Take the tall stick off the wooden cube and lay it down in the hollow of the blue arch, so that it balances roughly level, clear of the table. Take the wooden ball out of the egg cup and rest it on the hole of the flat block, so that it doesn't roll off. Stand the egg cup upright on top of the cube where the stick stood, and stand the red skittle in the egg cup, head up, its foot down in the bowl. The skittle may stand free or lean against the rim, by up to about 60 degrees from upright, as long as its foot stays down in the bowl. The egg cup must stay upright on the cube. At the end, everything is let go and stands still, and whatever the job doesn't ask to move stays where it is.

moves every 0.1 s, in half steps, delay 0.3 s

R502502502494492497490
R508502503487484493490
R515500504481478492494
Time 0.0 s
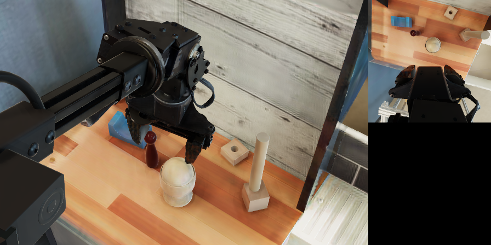C551 R496627346492599510408489537056

R518500502477476491500
R520498502477474489500
R521498504477472489500
R523498503477474489500
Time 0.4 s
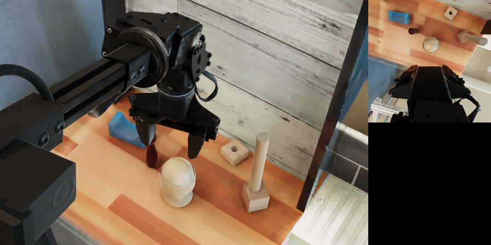C551 R498628346496600500403496525047

R523498503477474489500
R522496501477474489500
R523496503476474487500
R523496503477474489500
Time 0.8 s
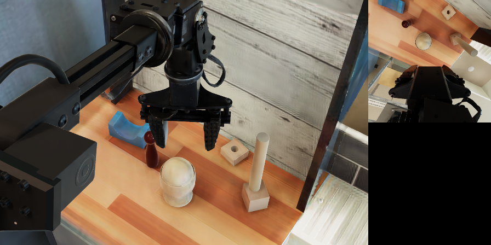C551 R503628347505599485400506504047

R521496504477474489500
R522496501476474487500
R520496502476474487500
R520496502476474487500
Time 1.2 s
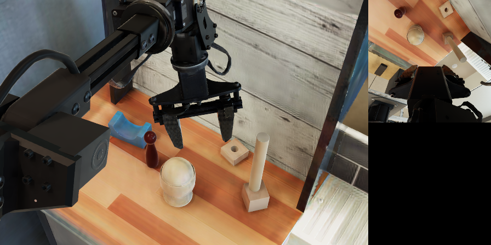C551 R507627347517595473402513482047

R521496504477474489500
R521494504477474489500
R523494503478476486500
R523494503478476486500
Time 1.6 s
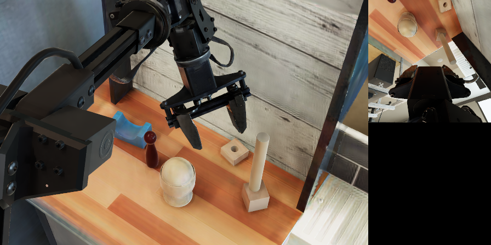C551 R512627348532588464410515459047

R521492506478474486500
R520498502476472487500
R520504500474472487500
R520500502476474487500
